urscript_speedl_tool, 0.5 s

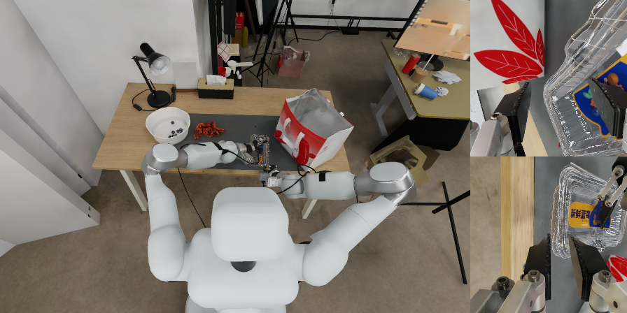R 177 1093 664, -23 66 71, -1 -73 68, 19. L 183 1096 818, 66 50 56, -37 86 -34, 50. Camera 1151, 2 83 56, 100 -2 0

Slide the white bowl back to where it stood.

speedl(in_tool([-0.009, 0.027, 0.006, 0.01, -0.13, 0.44]), a=5) # right
rq_move(179) # right
speedl(in_tool([-0.120, -0.013, -0.160, -0.16, -0.10, -0.44]), a=5) # left
rq_move(142) # left
